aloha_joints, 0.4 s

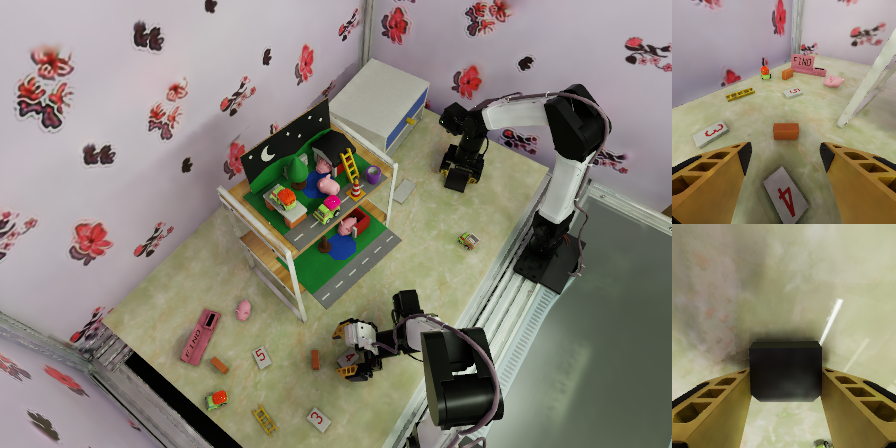R joints -15 102 60 -48 0 60, 287 -383 17, 0 1 -100, -97 -25 0, 58. L joints -50 98 34 -25 -70 -89, 264 242 57, 71 62 -34, 66 -75 0, 71. Camera 119 448 1024, 31 -42 -86, -81 -59 0
[-0.872, 1.707, 0.594, -0.430, -1.227, -1.548, 0.76, -0.269, 1.783, 1.052, -0.837, -0.006, 1.047, 0.62]

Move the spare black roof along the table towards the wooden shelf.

[-0.872, 1.707, 0.595, -0.430, -1.226, -1.548, 0.76, -0.267, 1.788, 1.058, -0.837, -0.002, 1.049, 0.51]
